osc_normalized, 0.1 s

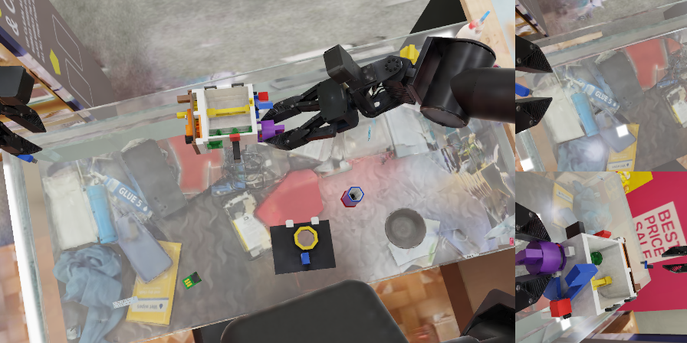R 416 -63 50, -1 88 -48, 96 -12 -24, 39. L 489 346 99, -18 -21 -96, -94 31 11, 29. Camera 167 23 961, 20 -5 -98, -24 -97 0

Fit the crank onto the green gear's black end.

[0.000, 0.000, 0.000, 0.000, 0.000, 0.000, 1.00, 0.007, 0.056, -0.023, 0.051, -0.056, -0.078, 0.41]
